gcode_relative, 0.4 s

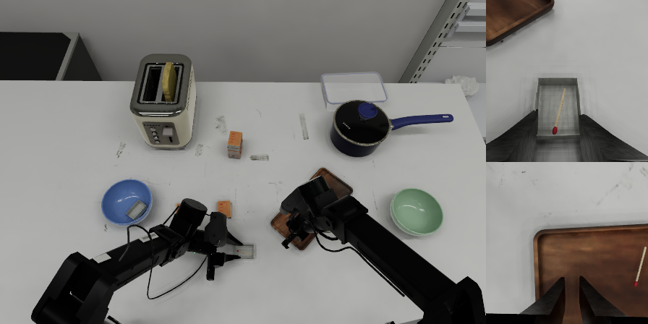R 296 -119 43, 28 27 -92, 69 -72 0, 11. L 230 35 15, -3 -81 -59, -100 2 1, 33. Camera -14 23 902, 50 0 -87, 0 -100 1

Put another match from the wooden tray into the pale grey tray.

T1 G91 G1 X25.8 Y-41.8 Z2.9 A-1.2 B1.0 C-11.0 S11.0
T2 G91 G1 X0.0 Y0.0 Z0.0 A0.0 B0.0 C0.0 S32.0
